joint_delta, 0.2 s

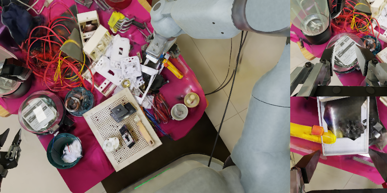R joints 64 61 -135 101 38 -1 -37, 434 -267 44, 0 0 -100, 87 50 0, 81. L joints 149 -21 -114 -135 -81 38 9, 395 266 242, 65 -40 -64, -53 -85 0, 33. Camera 194 -57 1060, 12 -7 -99, -50 -87 0

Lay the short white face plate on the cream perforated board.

R500500500500500500500501 L500500500500500500500501
